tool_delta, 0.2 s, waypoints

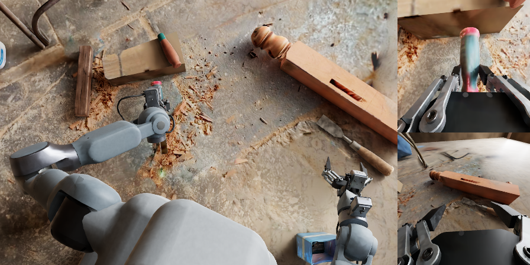R 471 1189 139, 16 55 82, 98 -3 -18, 101. L -154 1352 381, -6 88 47, 99 0 14, 36. Camera 1431, 0 98 19, 100 0 0

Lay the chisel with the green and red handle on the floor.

L481496531500500501479
